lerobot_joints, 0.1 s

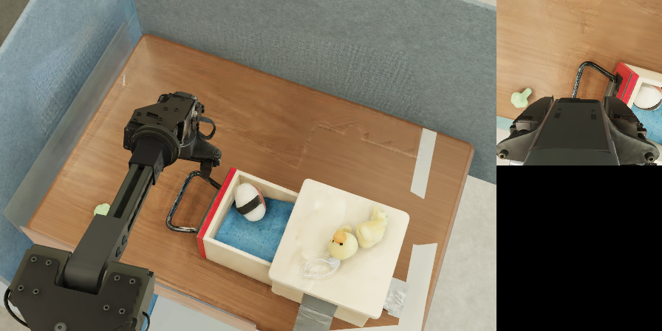R joints 14 7 19 4 61 -5, 297 86 127, -1 8 -100, 31 -95 -8, 51. Camera 7 -155 871, 40 20 -90, 45 -89 0
{"j1.pos": 13.8, "j2.pos": 6.8, "j3.pos": 18.7, "j4.pos": 3.9, "j5.pos": 61.3, "j6.pos": -5.3, "grip.pos": 100}

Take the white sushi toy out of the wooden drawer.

{"j1.pos": 11.9, "j2.pos": 5.8, "j3.pos": 20.3, "j4.pos": 4.5, "j5.pos": 59.8, "j6.pos": -11.4, "grip.pos": 80}
